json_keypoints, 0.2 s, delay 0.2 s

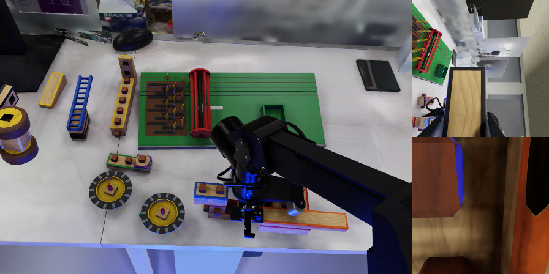R 304 -86 28, 0 -4 -100, -100 0 0, 31. L 313 322 262, 74 -68 -6, 1 -7 100, 31. Camera -1 -2 701, 57 1 -82, 8 -100 4
{"right": {"points": [303.7, -80.5, 147.4, 329.7, -85.9, 27.7, 278.5, -85.9, 27.5]}, "left": {"points": [224.6, 403.3, 269.2, 313.2, 320.4, 287.9, 312.5, 324.0, 236.9]}}

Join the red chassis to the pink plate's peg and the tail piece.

{"right": {"points": [303.9, -80.2, 147.4, 314.1, -85.9, 27.6, 294.1, -85.9, 27.5]}, "left": {"points": [224.4, 403.0, 269.4, 312.8, 321.3, 272.6, 312.5, 322.7, 252.7]}}
